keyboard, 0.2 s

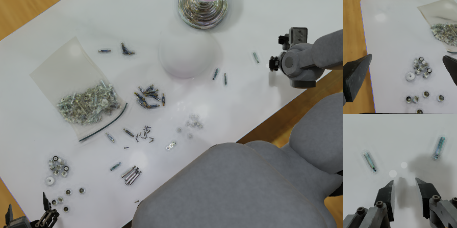R 320 1363 372, 1 97 25, 100 -1 -1, 31. L -370 1225 -25, -28 57 77, 94 -1 34, 88. Camera 1420, 0 99 16, 100 0 0

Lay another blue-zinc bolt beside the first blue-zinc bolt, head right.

R> d21 f3 w14 e6
